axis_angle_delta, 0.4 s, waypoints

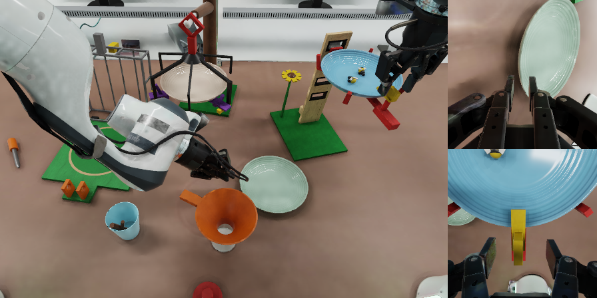R 367 -396 342, -1 -3 -100, 23 -97 2, 54. L 328 -37 69, 1 -70 -71, -1 -71 70, 17. Camera -134 6 728, 65 -4 -76, -2 -100 3

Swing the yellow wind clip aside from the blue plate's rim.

right position: -0.2 0.5 -0.4; rotation: 0.78 -0.56 -0.29 1.8; gripper: 5.4
left position: 0.1 -0.1 -0.1; rotation: 0.31 0.69 0.65 0.1; gripper: 1.6
